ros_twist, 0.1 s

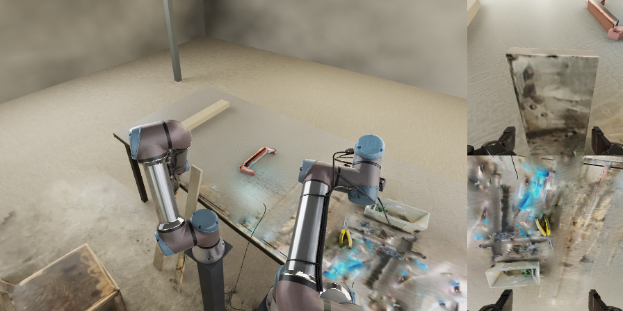R 373 -261 478, 49 0 -87, -2 100 -1, 87. L 281 700 105, 67 1 -75, -13 -98 -13, 87. Camera -516 -347 1220, 62 48 -62, 61 -79 0

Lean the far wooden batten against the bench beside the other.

right_twist: {linear: {x: 0.000, y: 0.000, z: 0.000}, angular: {x: 0.00, y: 0.00, z: 0.00}}
right_gripper: {position: 0.088}
left_twist: {linear: {x: -0.039, y: -0.005, z: 0.041}, angular: {x: 0.00, y: 0.00, z: 0.00}}
left_gripper: {position: 0.088}
